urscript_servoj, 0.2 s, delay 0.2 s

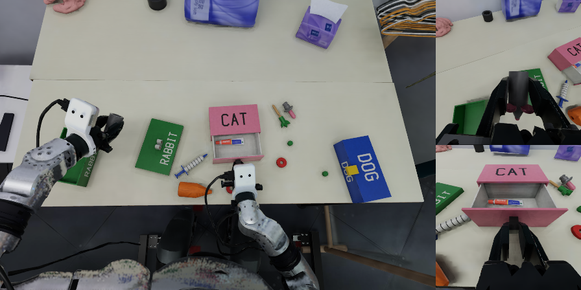R joints -11 -20 37 -30 44 44 -46, 287 -19 32, 82 23 -53, 27 -96 0, 14. L joints -26 115 -41 -8 -102 15 -18, 304 297 161, 76 -20 -62, -23 -97 4, 30. Camera 146 34 691, 27 2 -96, 19 -98 3
servoj([-0.1896, -0.3471, 0.6497, -0.5152, 0.7615, 0.7606, -0.8035]) # right
rq_move(212) # right
servoj([-0.4579, 2.0116, -0.7143, -0.1405, -1.7864, 0.2581, -0.3145]) # left
rq_move(162) # left

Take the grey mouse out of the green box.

servoj([-0.1871, -0.3531, 0.6463, -0.5191, 0.7661, 0.7595, -0.7907]) # right
rq_move(255) # right
servoj([-0.4583, 2.0115, -0.7113, -0.1346, -1.7842, 0.2569, -0.3139]) # left
rq_move(255) # left
